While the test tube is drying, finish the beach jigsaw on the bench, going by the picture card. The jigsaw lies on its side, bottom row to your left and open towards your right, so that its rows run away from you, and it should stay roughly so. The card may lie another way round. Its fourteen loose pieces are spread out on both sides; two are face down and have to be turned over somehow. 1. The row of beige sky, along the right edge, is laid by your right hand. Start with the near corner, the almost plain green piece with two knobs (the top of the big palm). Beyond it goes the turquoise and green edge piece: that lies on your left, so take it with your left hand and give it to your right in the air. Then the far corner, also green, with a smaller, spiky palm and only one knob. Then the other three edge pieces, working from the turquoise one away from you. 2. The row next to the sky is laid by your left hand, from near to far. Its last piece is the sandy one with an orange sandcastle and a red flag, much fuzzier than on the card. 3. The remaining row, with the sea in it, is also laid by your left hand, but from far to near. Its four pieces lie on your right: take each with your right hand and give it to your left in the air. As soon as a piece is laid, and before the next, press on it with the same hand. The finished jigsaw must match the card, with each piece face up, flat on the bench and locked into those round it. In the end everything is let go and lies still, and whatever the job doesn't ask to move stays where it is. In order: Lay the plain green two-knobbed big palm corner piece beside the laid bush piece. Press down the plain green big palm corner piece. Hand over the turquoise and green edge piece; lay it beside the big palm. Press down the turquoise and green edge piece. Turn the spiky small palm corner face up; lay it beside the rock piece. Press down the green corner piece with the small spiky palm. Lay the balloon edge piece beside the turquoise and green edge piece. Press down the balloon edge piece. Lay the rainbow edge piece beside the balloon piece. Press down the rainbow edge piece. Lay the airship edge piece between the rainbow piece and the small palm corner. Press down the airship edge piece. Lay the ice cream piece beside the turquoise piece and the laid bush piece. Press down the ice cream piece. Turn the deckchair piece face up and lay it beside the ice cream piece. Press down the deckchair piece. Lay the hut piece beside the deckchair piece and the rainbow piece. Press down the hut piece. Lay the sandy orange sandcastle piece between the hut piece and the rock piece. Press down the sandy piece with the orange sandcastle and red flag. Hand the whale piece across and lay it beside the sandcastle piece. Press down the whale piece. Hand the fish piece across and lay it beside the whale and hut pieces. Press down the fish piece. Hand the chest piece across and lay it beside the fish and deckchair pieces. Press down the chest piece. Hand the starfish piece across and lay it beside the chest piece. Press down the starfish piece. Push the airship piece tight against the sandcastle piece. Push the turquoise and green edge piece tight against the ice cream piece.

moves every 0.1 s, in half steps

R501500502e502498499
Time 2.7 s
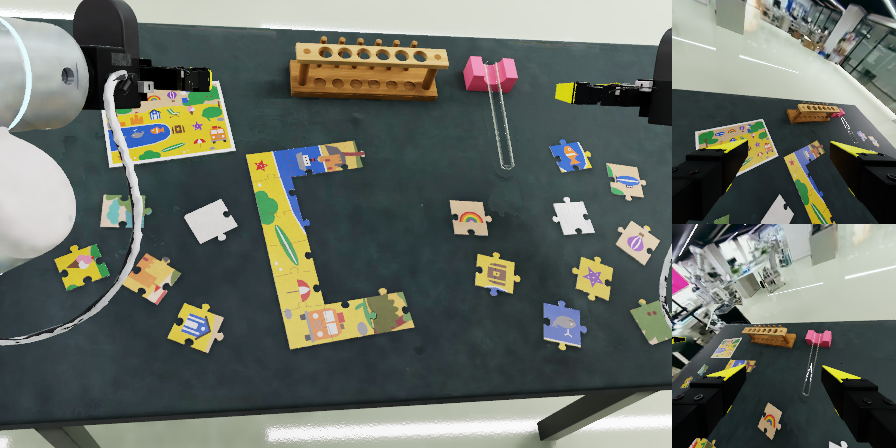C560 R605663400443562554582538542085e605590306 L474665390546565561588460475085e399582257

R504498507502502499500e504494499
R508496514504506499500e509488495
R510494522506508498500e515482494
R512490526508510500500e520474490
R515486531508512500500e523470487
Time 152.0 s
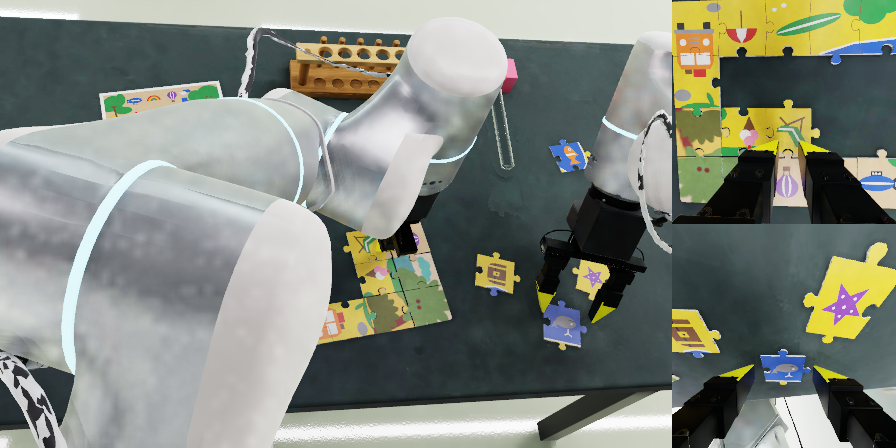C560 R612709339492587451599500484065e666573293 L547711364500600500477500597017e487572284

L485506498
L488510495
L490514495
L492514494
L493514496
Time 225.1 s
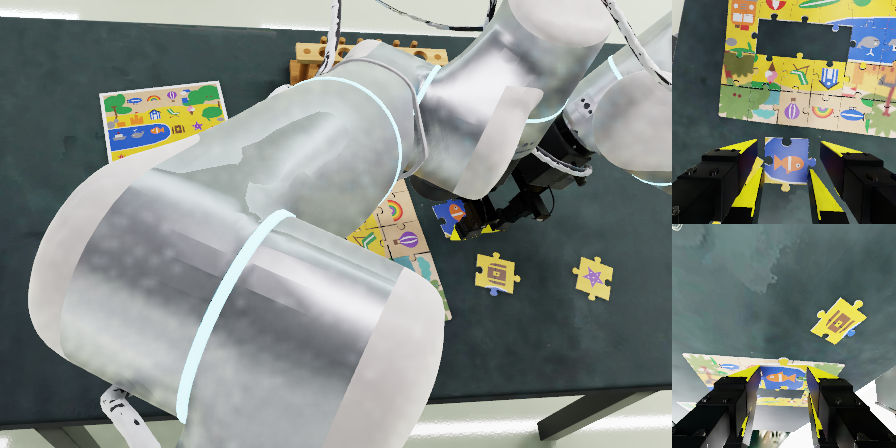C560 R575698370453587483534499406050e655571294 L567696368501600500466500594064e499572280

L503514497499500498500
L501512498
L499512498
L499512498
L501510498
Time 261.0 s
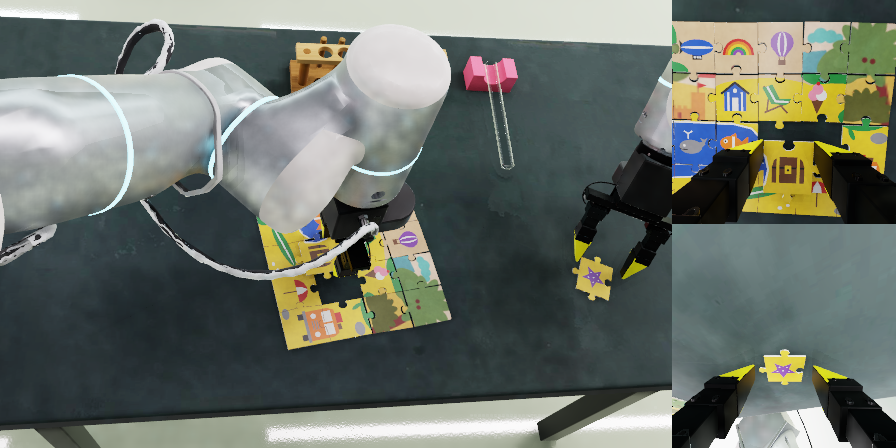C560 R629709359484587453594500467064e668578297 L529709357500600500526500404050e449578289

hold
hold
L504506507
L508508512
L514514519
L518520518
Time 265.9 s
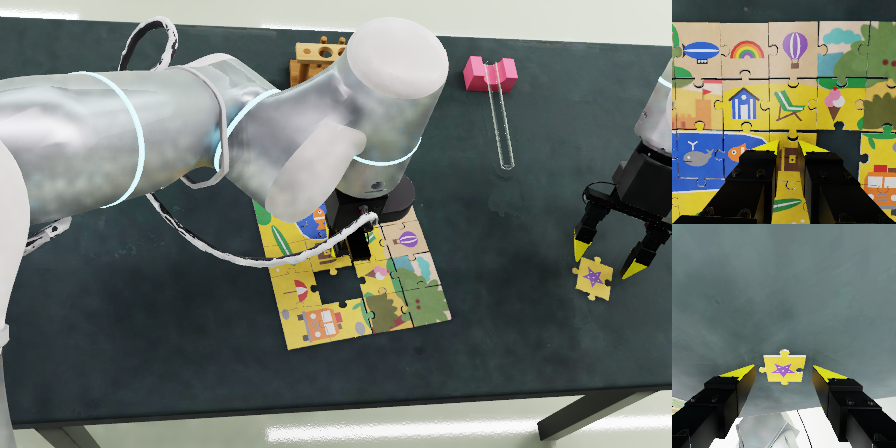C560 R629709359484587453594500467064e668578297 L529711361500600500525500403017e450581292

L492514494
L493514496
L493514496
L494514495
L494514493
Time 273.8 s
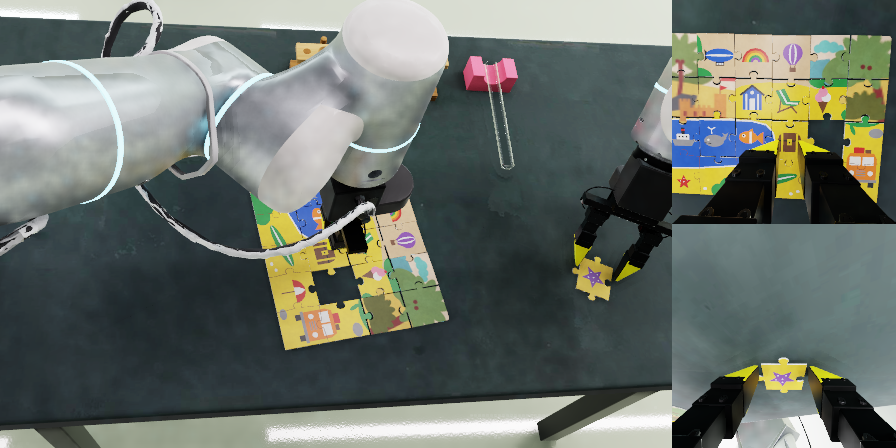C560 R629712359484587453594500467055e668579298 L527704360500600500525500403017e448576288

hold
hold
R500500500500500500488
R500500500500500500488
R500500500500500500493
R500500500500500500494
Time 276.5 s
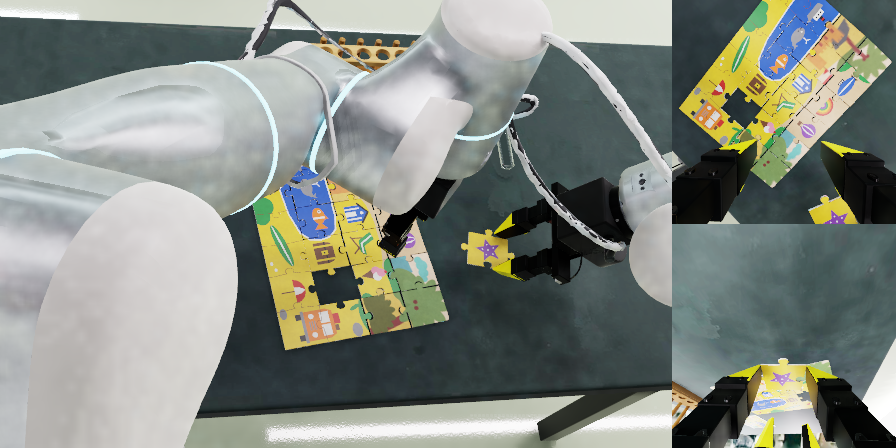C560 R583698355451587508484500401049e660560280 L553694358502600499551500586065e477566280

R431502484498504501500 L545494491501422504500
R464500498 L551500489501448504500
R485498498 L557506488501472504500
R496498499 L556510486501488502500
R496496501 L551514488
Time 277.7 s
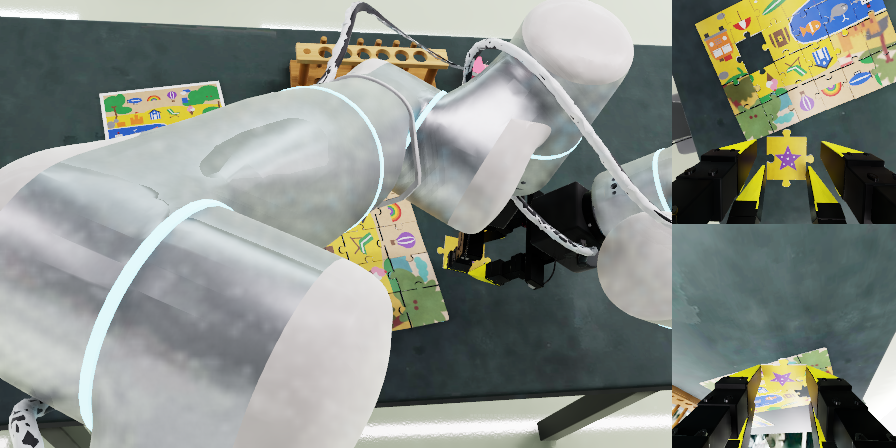C560 R576698354451587508483499401049e654560281 L568694355500600500518500598065e492567277

hold
hold
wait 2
L499508498501500502496
L501514498
L501516498
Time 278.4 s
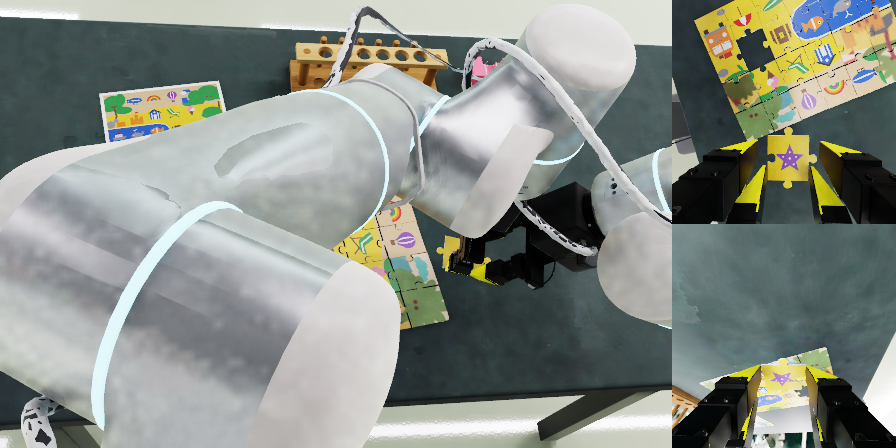C560 R576698354451587508483499401049e654560281 L569696355500600500518500598063e493567277

L499516498498500501500
L496512501
L496512501
L496512501
L496512501
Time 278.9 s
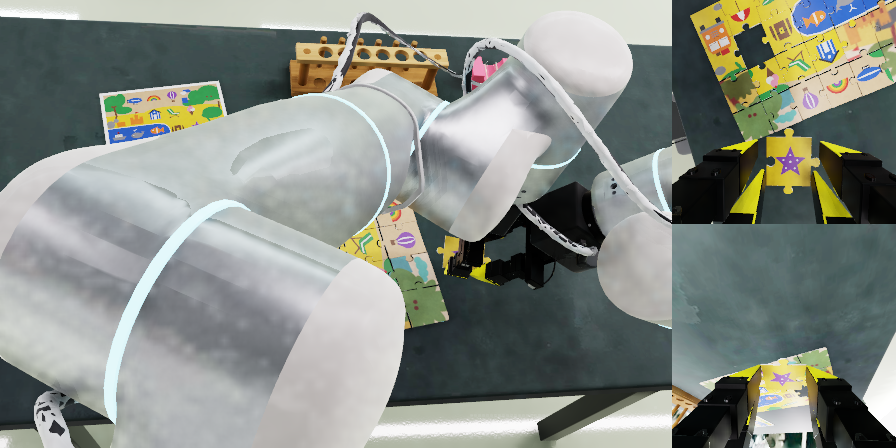C560 R576698354451587508483499401049e654560281 L569698355500600500517500598063e494568278

L496512501
L496512501
L496508499
L496506499
L498504501
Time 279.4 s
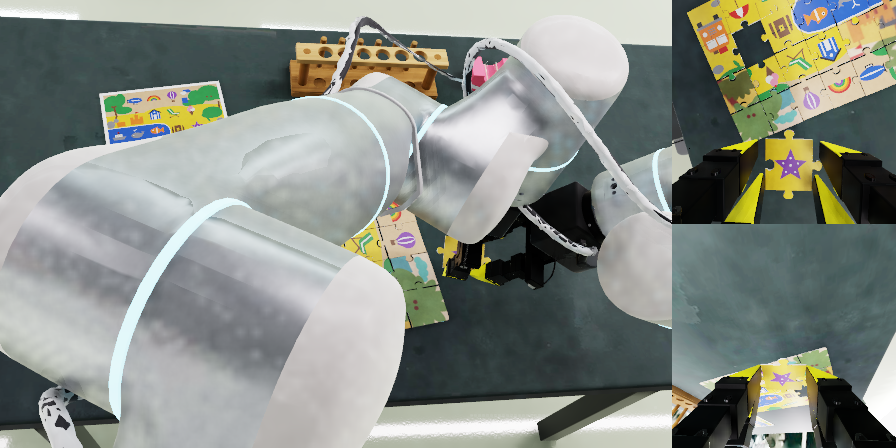C560 R576698354451587508483499401049e654560281 L569699355500600499517501598063e494569278

hold
L496504501
hold
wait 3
L500500500500500500480
L500500500500500500480
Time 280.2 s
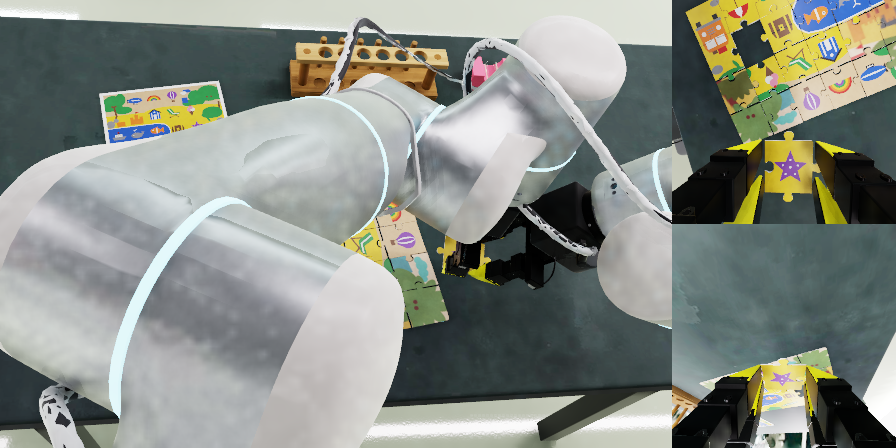C560 R576698354451587508483499401049e654560281 L569699355500600499517501598051e494569279

L500500500500500500490
L500500500500500500494
L500500500500500500494
L500500500500500500494
L500500500500500500504
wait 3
R500500500500500500516
R500500500500500500516
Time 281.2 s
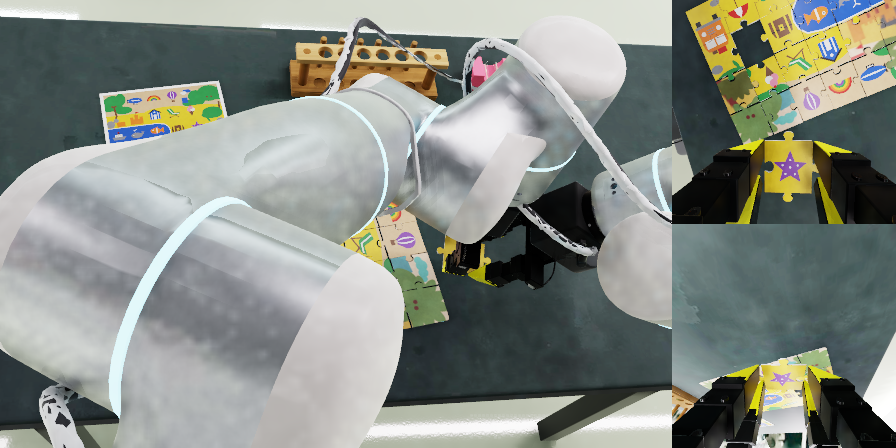C560 R576698354451587508483499401058e654560281 L569699355500600499517501598049e494569279

R500500500500500500510
hold
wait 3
R513496496
R527494494 L498500499
R560482497506490492500 L486500496500522500500
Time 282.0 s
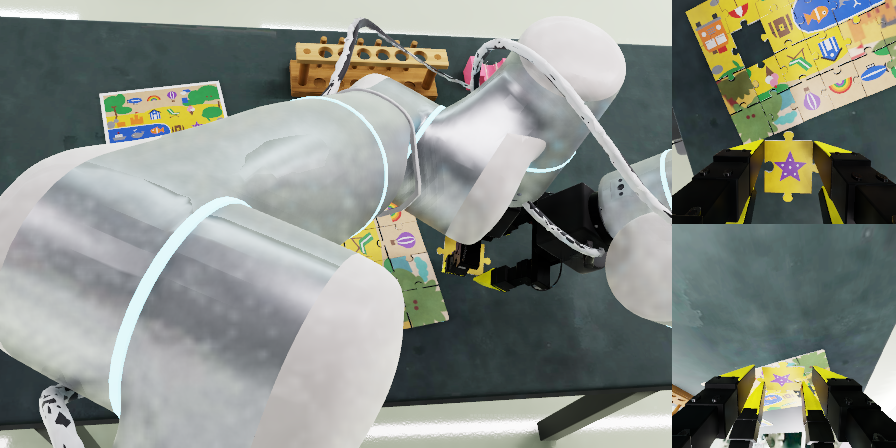C560 R579697353452587507485500401063e656559279 L568700355499600499521501598049e493569279

R584472503510480485500 L477502492500544500500
R597454520516458470521 L462500490499566498500
R605442532521438457521 L451498489499584498500
R605430547518428453512 L443498489499588496500
R600428550514424454500 L442498487499588496500
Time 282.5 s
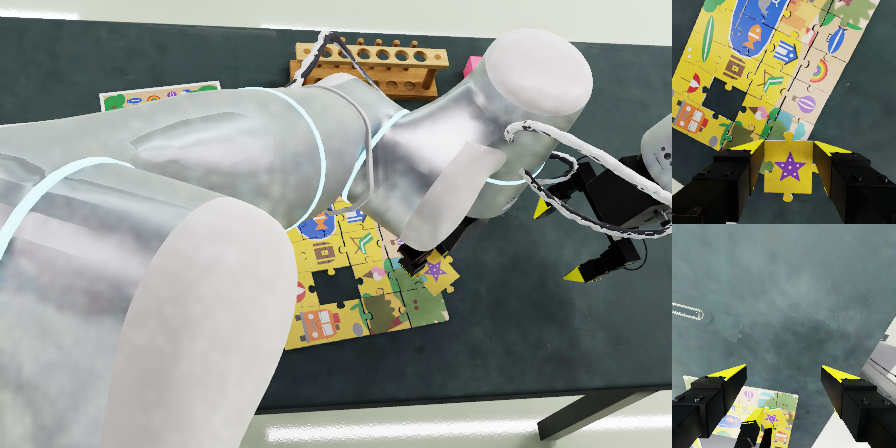C560 R604687356482598500541507409084e660553268 L558701351498600501583501556049e481568282

R581434552508438464500 L440498488497588497500
R564448540504452472500 L442498487497590497500
R534470525502474485500 L443496489499590496500
R512486513500492494500 L440498486499590496500
R506496505 L440498486498590499500
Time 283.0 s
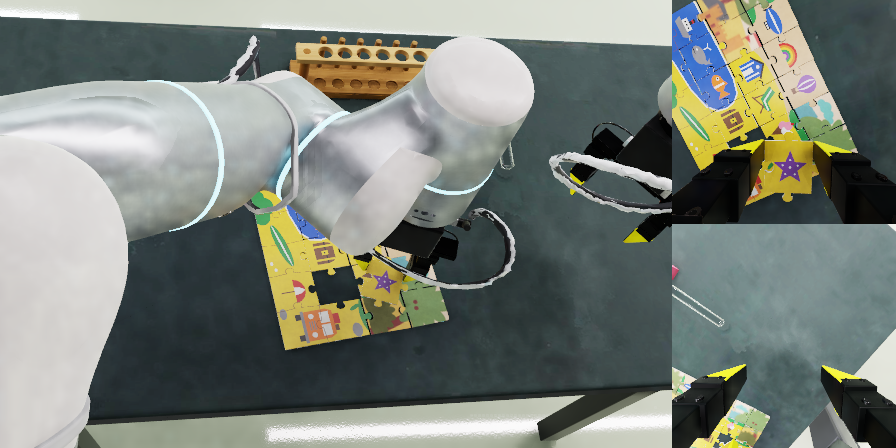C560 R614679363500600500567500426084e660552266 L544702348499600501595501469049e463569284

L440500486498590499500
L444508487499590496500
L442516486499588498500
L444526487498578499500
L451530487498570499500
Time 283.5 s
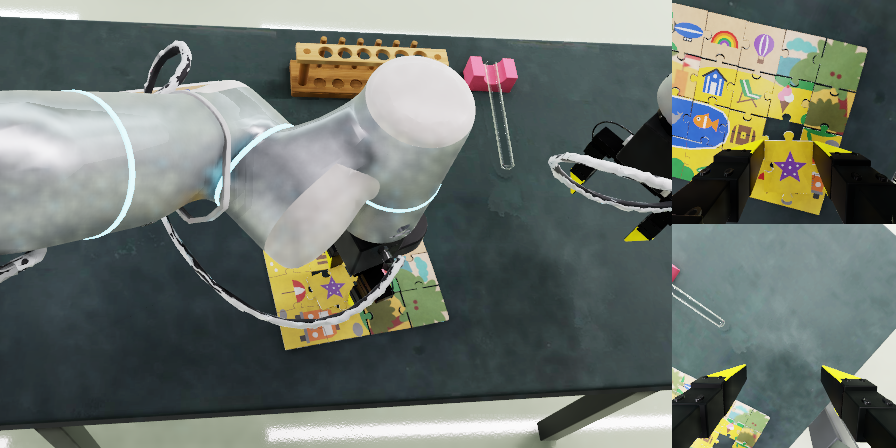C560 R614678363500600500567500426084e660552266 L531706344499600501539501408049e449572284

L467522493498544499500
L479514493498520499500
L492504500499508498500
hold
hold
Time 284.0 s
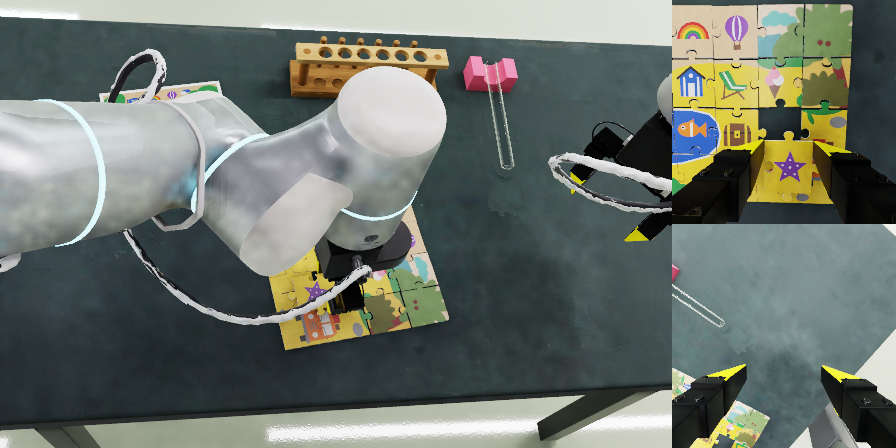C560 R614678363500600500567500426084e660552266 L527709343500600499524499403049e444574285

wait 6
L509502504
L517504510
L530508516
L539512520
L534516515
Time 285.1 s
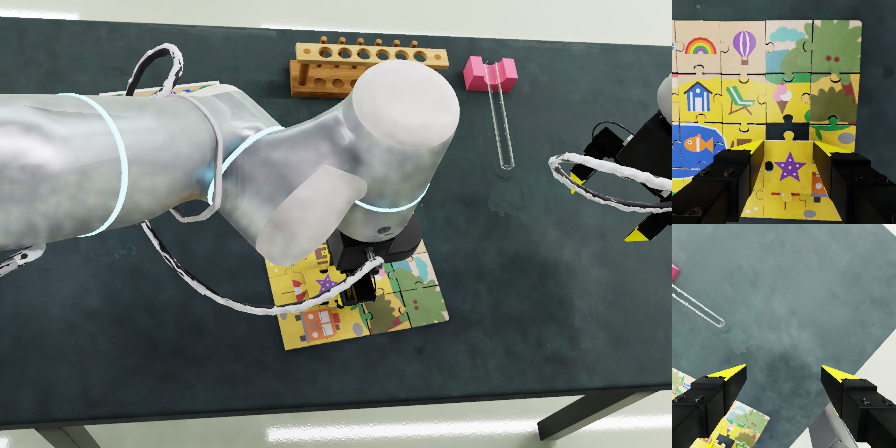C560 R615678363500600500567499426084e660552266 L531710347500600500524500403049e447576287

L525516507
L513512502
L508508500
L504504501
L502504499
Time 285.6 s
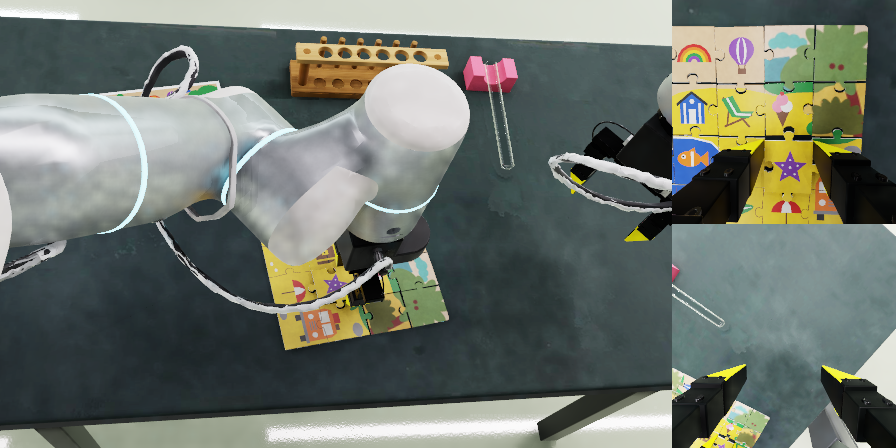C560 R615678363500600500567499426084e660552266 L534712348500600500524500403049e450578289

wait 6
L500500500
L502500501500502500500
hold
hold
hold
hold
L500500500500500500514
hold
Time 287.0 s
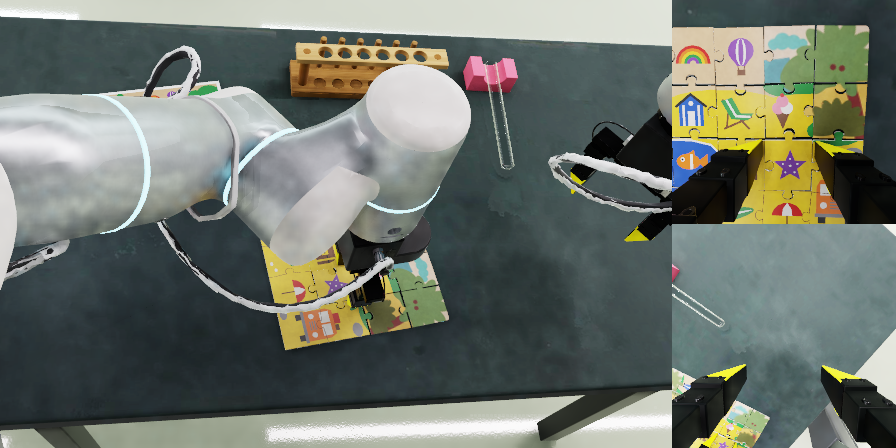C560 R615678363500600500567499426084e660552266 L534712348500600500523500403057e450578290

L500500500500500500496
L500500500500500500488
L500500500500500500493
hold
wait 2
L500494500500500500506
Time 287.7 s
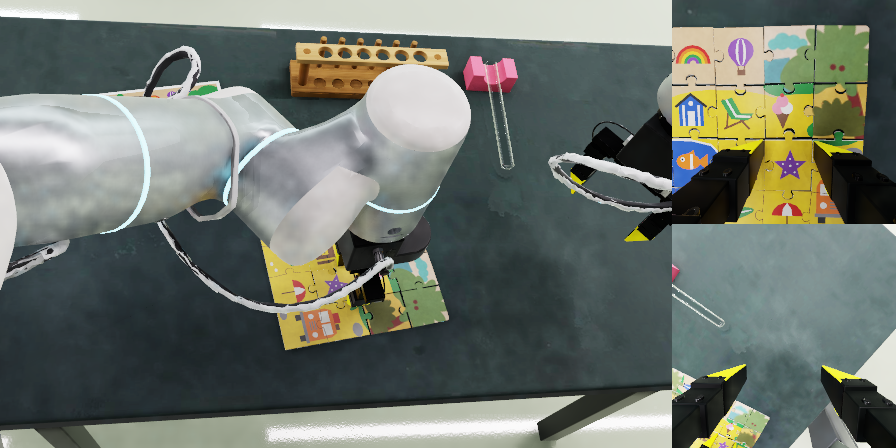C560 R615678363500600500567499426084e660552266 L534712348500600500523500403051e450578290

L500490500500500500506
L500492500
L501492502
L501494502
L500496500
L500496500
L500496500
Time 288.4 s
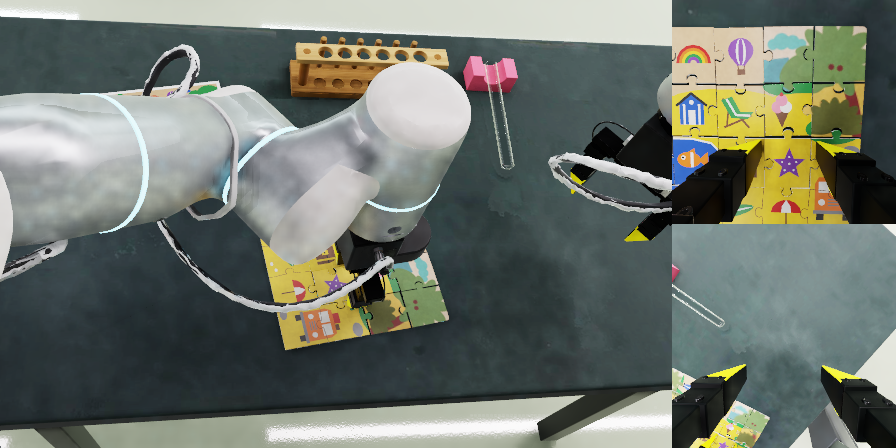C560 R615678363500600500567499426084e660552266 L534712348500600499523499403055e450578289

L501496502
hold
hold
hold
L496500501500500500460
L490500503500500500460
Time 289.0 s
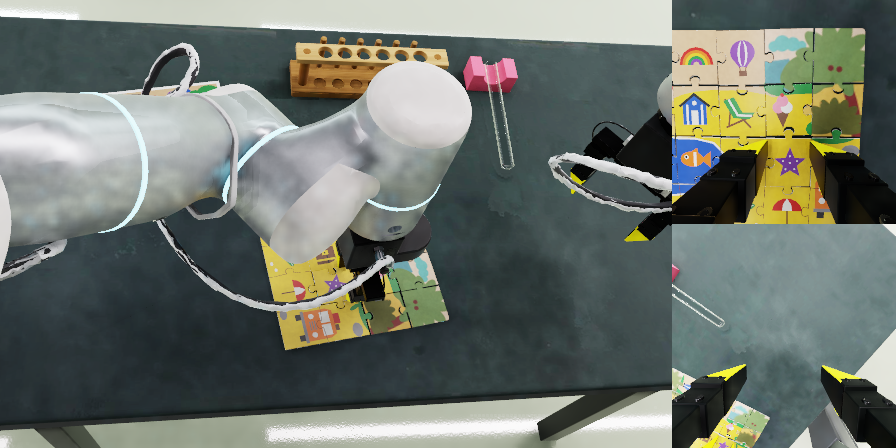C560 R615678363500600500567499426084e660552266 L534711348500600500523500403032e450577289

L485500506500500500474
L479502508500500500494
L480508504
L484510501
L489512497
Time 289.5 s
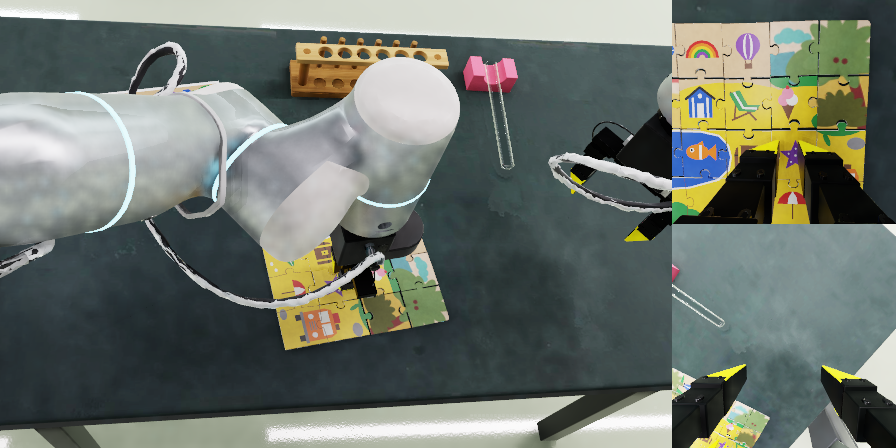C560 R615678363500600500567499426084e660552266 L531711349501600500523500403016e448577289

L493512496
L493514496
L494514495
L494514495
L494512495
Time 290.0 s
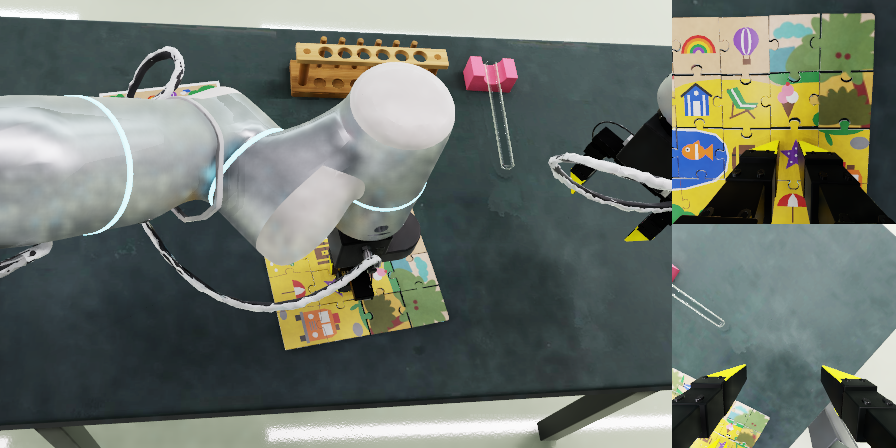C560 R615678363500600500567499426084e660552266 L531712349501600500523500403016e448578289

L494510495
L494510495
L494510495
L494508495
L494508495
L494508495
L494508495
L494508495
L494508495
L494508495
L497506497
L498502499
L498502499
L497502497
L498494501
L502486506
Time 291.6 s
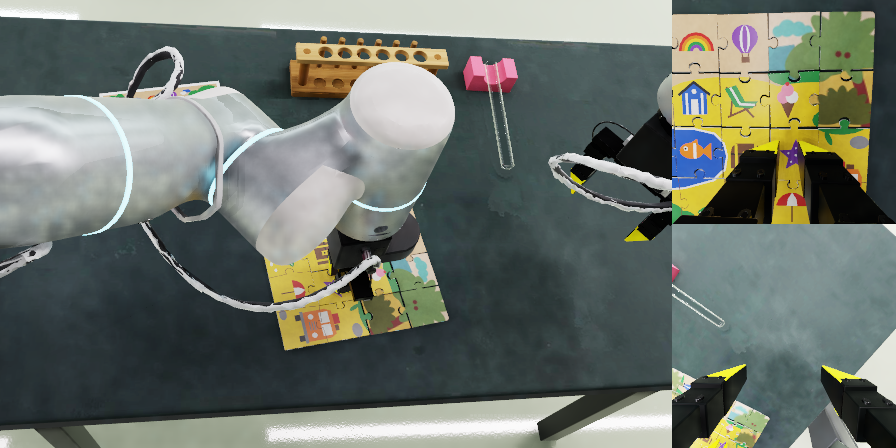C560 R615678363500600500567499426084e660552266 L530712348500600499523499403016e448578289

L502486508501500502538
L505486509502500499538
L506492505502500499524
L502496501502498499505
L502496501
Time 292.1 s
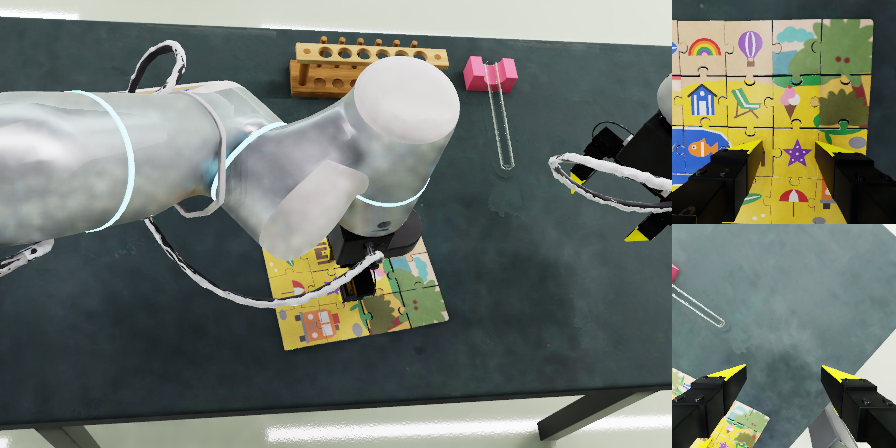C560 R615678363500600500567499426084e660552266 L531711349500600500524500403053e448577288

hold
hold
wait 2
L498500499500500500462
L496502495500500500462
L493504491498500501476
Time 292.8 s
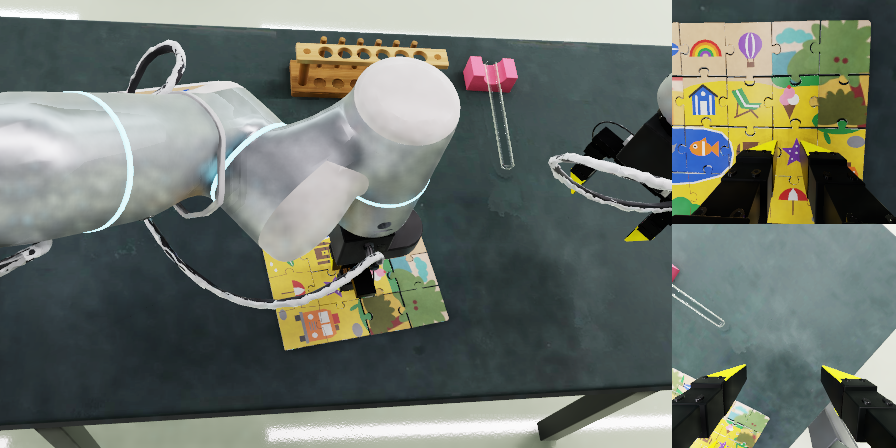C560 R615678363500600500567499426084e660552266 L531711349500600500523500403019e448577288

L492506488498500501495
L493508490
L493512491
L494512493
L494512495
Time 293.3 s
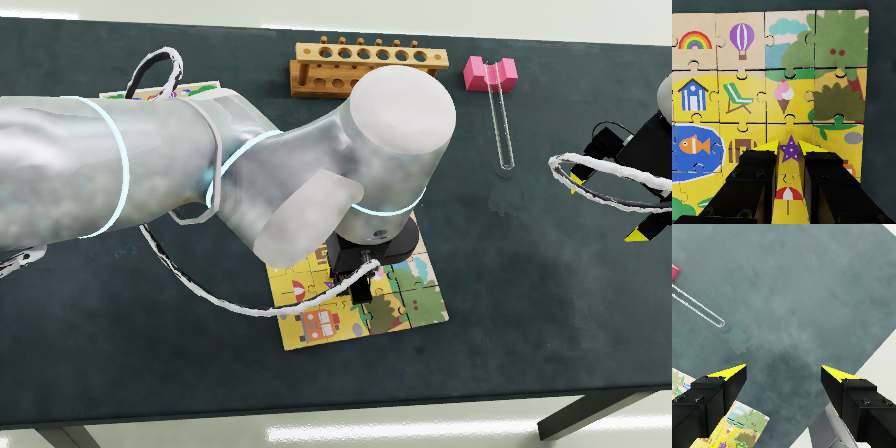C560 R615678363500600500567499426084e660552266 L530712347500600500523500403017e447577288

L496512495
L496510495
L496510495
L499508496
L499506496
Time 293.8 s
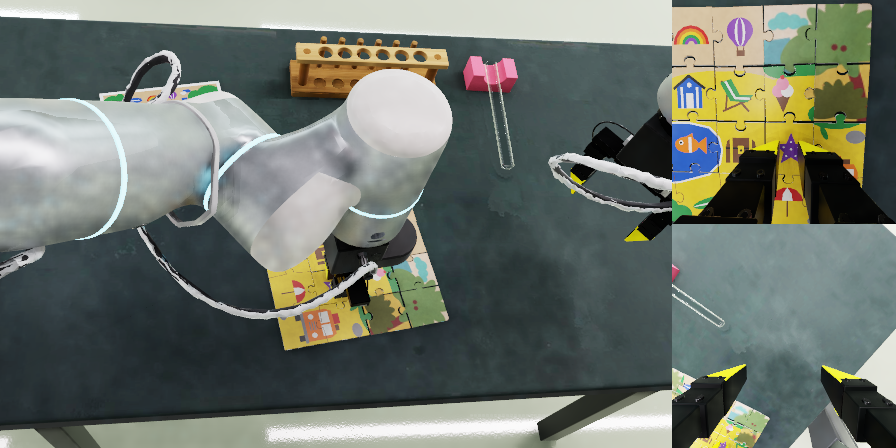C560 R615678363500600500567499426084e660552266 L529713347500600500523500403016e447577288

L499506498
L499506498
L499504498
L499504498
L499504498
L499504498
L499504498
L501496504
L504488507
L504476507
L506464507
L496456516
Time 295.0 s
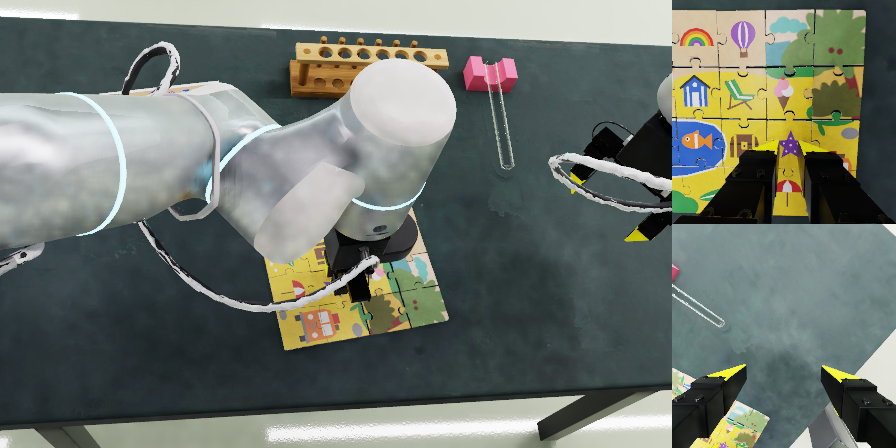C560 R615678363500600500567499426084e660552266 L529710347499600499523499403016e446576287

L484454525
L457432548
L439410563
L435398577505496496540
L436400575505496496540
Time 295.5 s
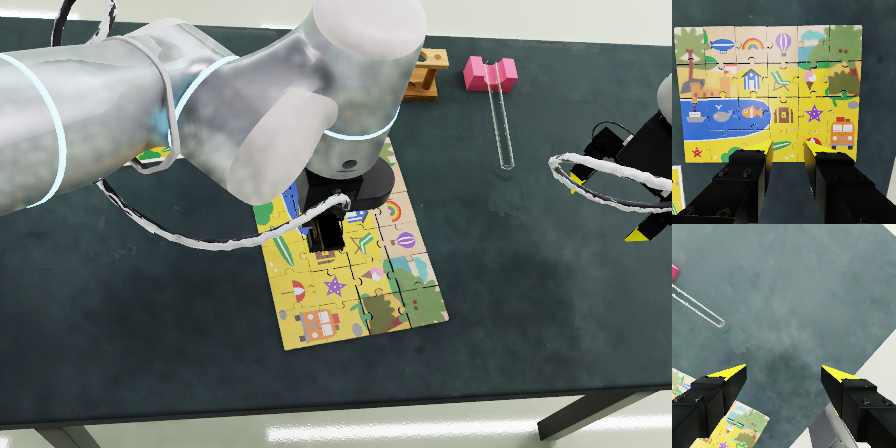C560 R615678363500600500567499426084e660552266 L517694357499600498522498402040e440571281

L457428552503496497540
L475454534503496497535
L492480515502500499522
L499492504502500499508
L501494502
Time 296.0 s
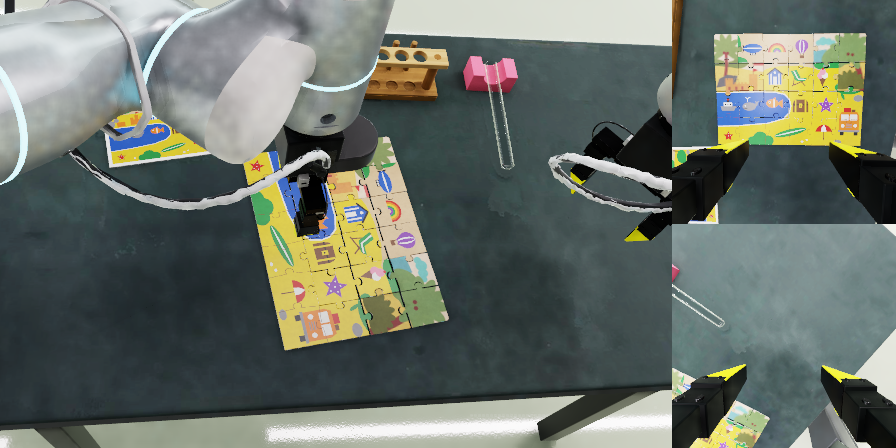C560 R615678363500600500567499426084e659552266 L513686363500600500523500403083e437569277

L501496502
L501496502
L502496501
L502496501
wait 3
R483508507 L480496495500490500500
R467514514 L462492490500482500500
R430530531 L417486478500464500500
R398542544 L385480469498448501500
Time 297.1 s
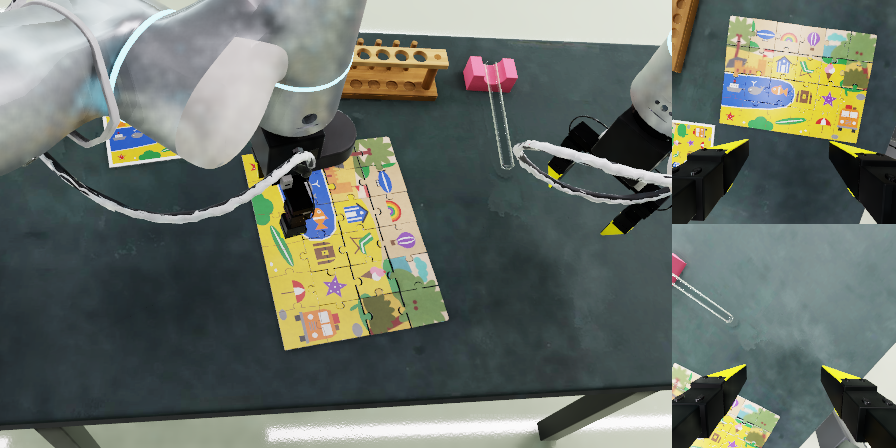C560 R605681367499600500567500425084e651554271 L504685360500600500541500409083e433567272

R379554551 L358474462498440501500
R372560554 L350470462500438500500
R370562554 L362470463502444499500
R370562554 L380472466501450498500
R372562554 L423482478499470498500
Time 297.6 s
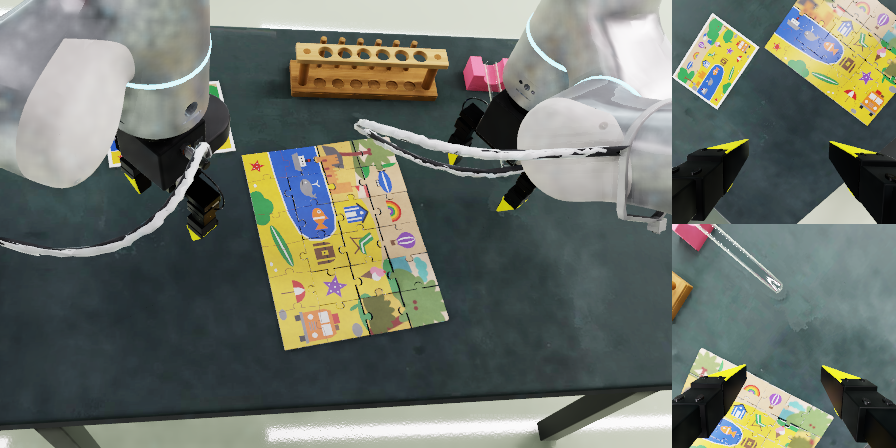C560 R575693380500600500567500426084e627565288 L474679352500600500578500438083e419562254

R372562554 L457490487500484500500
R383564548 L484496494500494500500
R394566543 L494500495
R420558531500498500460
R442550523500498500460 L499502496
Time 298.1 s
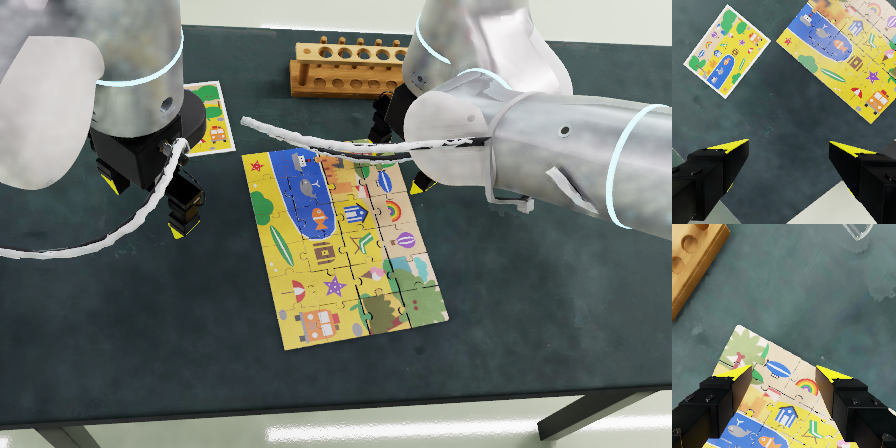C560 R551706391500600500568500426061e609581299 L470678351500600500581500441083e418562250

R468530511500500500460 L499502496
R485514506500502500460
R494504502498500501473
R498500501500500500489
hold
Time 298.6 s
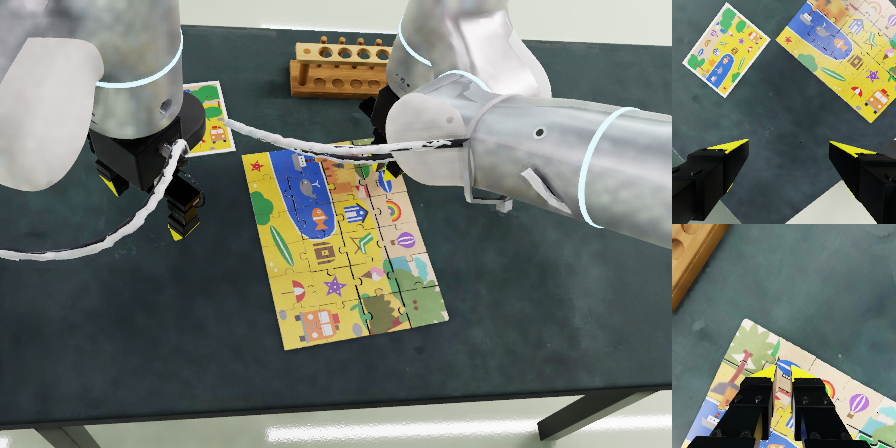C560 R548709392500600500568500426013e606584300 L470678351500600500581500441083e417562250

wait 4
R500502500
hold
R502504501
R505506503
R504510501
R506512498
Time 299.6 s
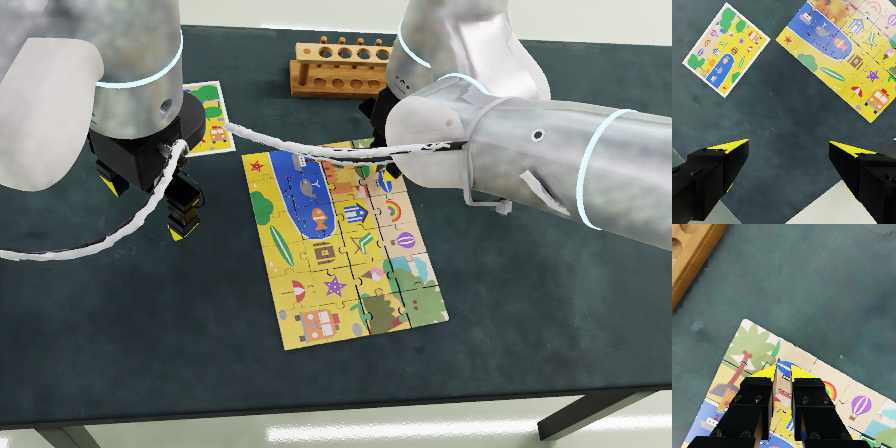C560 R548710392500600501567500426013e606585300 L470678351500600500581500441083e417562250

R506514498
R506516498
R505514496
R505512496
R504508499
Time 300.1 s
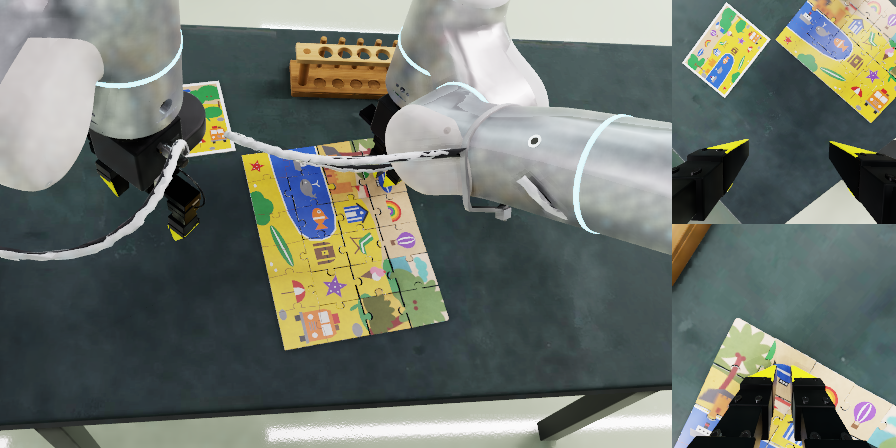C560 R549712392501600500567500426013e606585301 L470678351500600500581500441083e417562250

R502504499
hold
hold
hold
hold
hold
hold
R499502498
R498502499
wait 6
R498502499
R496502499
R495502497
R495502497
R495502497
R495502497
R495502497
R495502497
R495502497
R497502497
R497502497
R497502497
R496502495
R496502495
R494502495
R494502495
R494502495
R492502494
R492502494
R492502494
R492502494
R492502494
R492502494
R492502494
R494502495
R494502495
R492502494
R492502494
R492502494
R492502494
R490502495
R490502493
R490502493
R491502492
R491502492
R492502494
R492502494
R492502494
R492502494
R492502494
R492502494
R492502494
R491494496
R488486501
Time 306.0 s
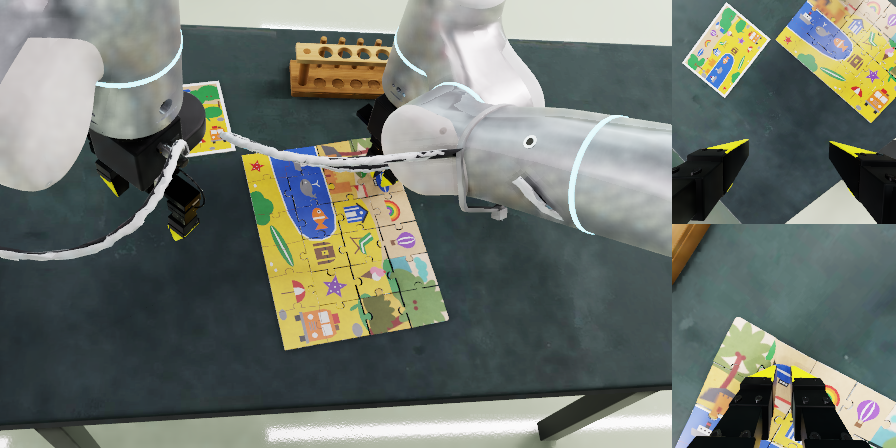C560 R548712392501600500567499426013e605585300 L470678351500600500581500441083e417562250

R493486490
R498490478
R510492454
R518492439
R521490429498500501500
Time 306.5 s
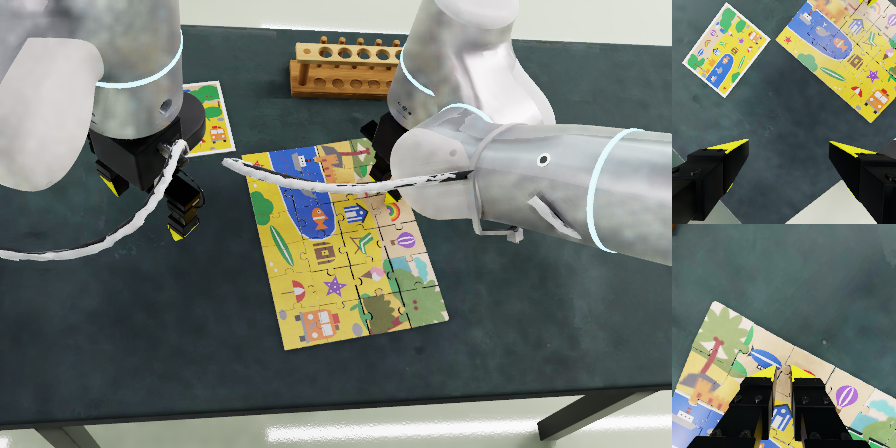C560 R549712382500600500567500426013e607580297 L470678351500600500581500441083e417562250

R521490429
R520488432
R519490430
R521490427
R521490429
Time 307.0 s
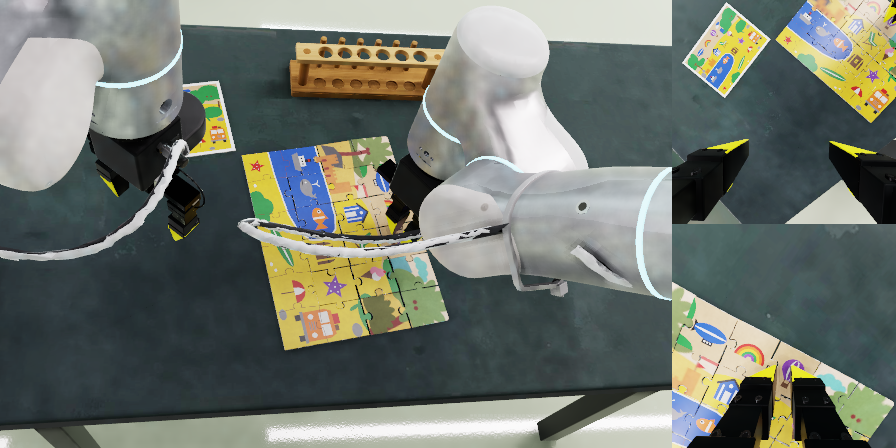C560 R555711366500600499567499426013e610570289 L470678351500600500581500441083e417562250

R520492432
R520492434
R515496450
R510500468
R502504487
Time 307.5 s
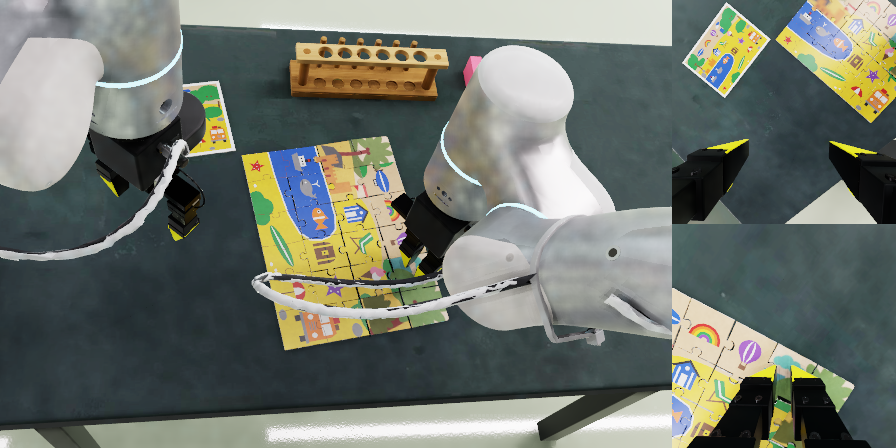C560 R559712354500600499567499426013e611565283 L470678351500600500581500441083e417562250

R500506494
R499504498
R499504498
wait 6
R499500498
R497500497
R497500497
R496500495
R496500495
R497502497
R497502497
R497500497
R497500497
R497500497
R497500497
R497500497
R497502497
R497502497
R497500497
R494500495
R494500495
R492500494
R492502494
